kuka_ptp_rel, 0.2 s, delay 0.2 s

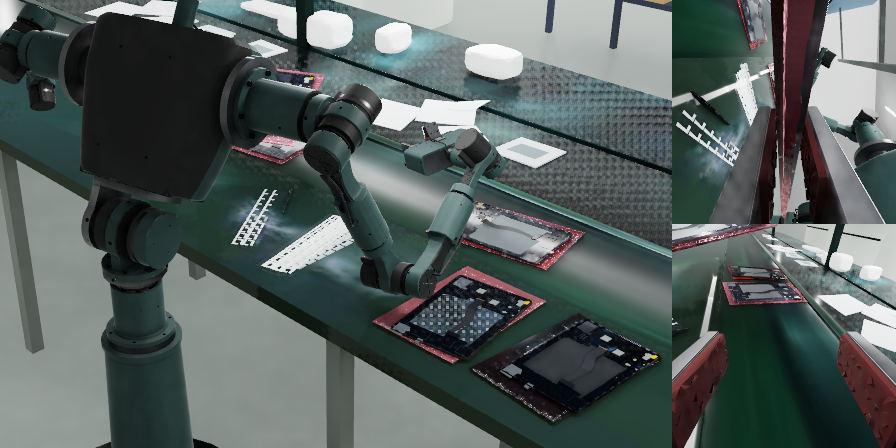R joints 144 -79 92 99 74 -73 123, 648 -295 176, 49 85 -20, 87 -47 14, 50. L joints -154 -56 144 -73 45 -67 -159, 642 182 195, -13 -98 -15, -20 -12 97, 9. Base. Head 0 62. Camera -1296 -1280 1126, 75 46 -47, 52 -85 0

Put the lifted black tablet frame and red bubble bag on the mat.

R: GRIP(50.3)
L: PTP_REL {A1 -0.04, A2 0.03, A3 0.37, A4 0.42, A5 0.17, A6 -0.97, A7 0.02}
L: GRIP(0.0)
